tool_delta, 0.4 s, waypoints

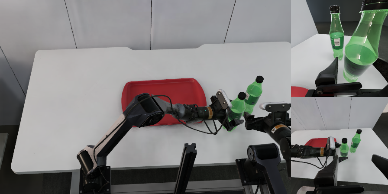R 414 941 614, -12 53 84, 99 5 11, 97. L 377 1091 724, 90 33 28, 30 1 -95, 96. Camera 1216, 0 81 59, 100 0 0

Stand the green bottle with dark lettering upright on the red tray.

R500499500501500500501 L498498506500499499459
